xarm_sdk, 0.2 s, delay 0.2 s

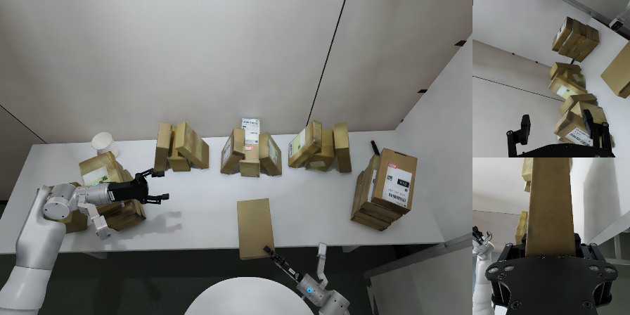R 285 -67 68, 65 76 0, 7 -6 -100, 48. L 401 240 359, 21 -97 -12, -48 0 -88, 70. Camera 105 -3 1030, 50 5 -87, 2 -100 -4
right.set_servo_cartesian([285.5, -67.5, 68.3, -90.0, -5.5, -40.5])
right.set_gripper_position(574)
left.set_servo_cartesian([401.2, 240.1, 359.0, -97.6, -27.5, -164.2])
left.set_gripper_position(846)

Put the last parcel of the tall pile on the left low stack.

right.set_servo_cartesian([317.0, -57.4, 114.6, -89.6, -22.2, -33.8])
right.set_gripper_position(41)
left.set_servo_cartesian([401.4, 240.3, 359.3, -97.6, -27.4, -164.2])
left.set_gripper_position(850)
